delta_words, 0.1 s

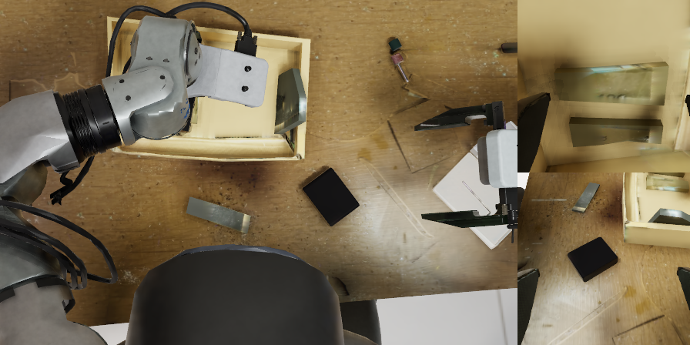R 186 717 59, -87 49 -5, -5 2 100, 82. L -63 807 157, 4 100 -2, -15 -2 -99, 81. Camera 844, 2 100 8, 100 -2 0

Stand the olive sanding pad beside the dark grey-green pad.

R right 0 L left 2 down 8 away 3 ccw 1 open 1
